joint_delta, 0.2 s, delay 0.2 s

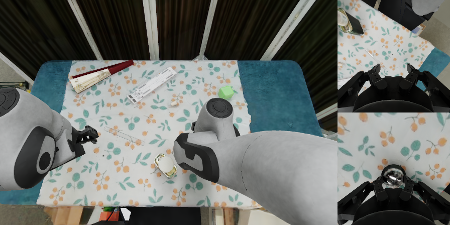R joints 17 11 -5 -149 4 158 26, 418 -158 50, -4 0 -100, -88 -47 3, 62. L joints 10 -30 -8 -162 -6 132 110, 344 259 212, 0 0 -100, -52 86 0, 82. Camera 215 -34 818, 40 2 -92, 5 -100 0

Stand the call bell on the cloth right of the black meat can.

R497396485349464569510460 L500500500500500500500501
